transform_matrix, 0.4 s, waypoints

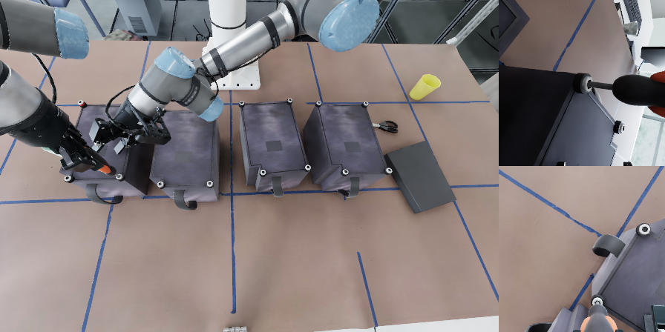R 591 -303 280, 2 3 -100, -85 -52 -4, 34. L 517 -335 192, 38 -73 -57, 37 -44 82, 55. Camera 807 9 705, -40 7 -91, 6 100 5
right matrix: 0.526 -0.850 0.025 0.591 -0.851 -0.525 0.028 -0.303 -0.011 -0.036 -0.999 0.280; gripper: 0.034
left matrix: 0.845 0.373 0.383 0.517 0.524 -0.440 -0.729 -0.335 -0.103 0.817 -0.567 0.192; gripper: 0.055

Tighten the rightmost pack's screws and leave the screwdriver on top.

right matrix: 0.831 -0.557 0.011 0.532 -0.557 -0.830 0.035 -0.374 -0.010 -0.035 -0.999 0.313; gripper: 0.010
left matrix: 0.845 0.377 0.380 0.516 0.525 -0.446 -0.725 -0.333 -0.103 0.812 -0.575 0.188; gripper: 0.056
